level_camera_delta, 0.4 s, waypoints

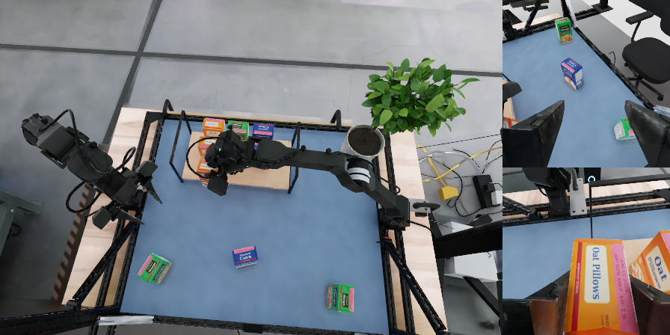R -123 848 357, -73 68 8, 18 8 98, 40. L -243 695 180, 65 61 -45, -57 1 -82, 60. Camera 1016, 1 92 39, 100 -2 0

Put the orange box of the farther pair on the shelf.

R487501530509491508496 L501500500501501500501
